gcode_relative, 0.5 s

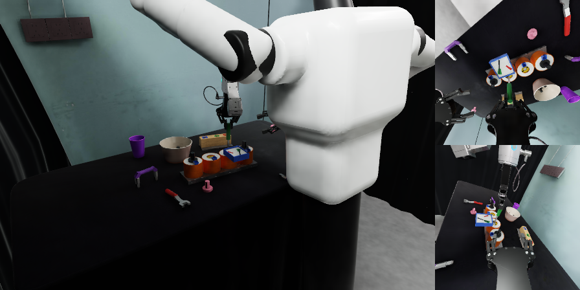R 413 -152 162, 43 86 -28, 86 -28 43, 71. L 426 -7 176, 23 -10 -97, 40 92 0, 15. Camera -438 532 525, 80 -46 -39, -50 -87 -1

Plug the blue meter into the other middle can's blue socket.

T1 G91 G1 X-5.5 Y18.6 Z-4.0 A-13.5 B-6.5 C3.4 S72.4
T2 G91 G1 X-0.6 Y29.5 Z46.4 A0.0 B0.0 C0.1 S0.0
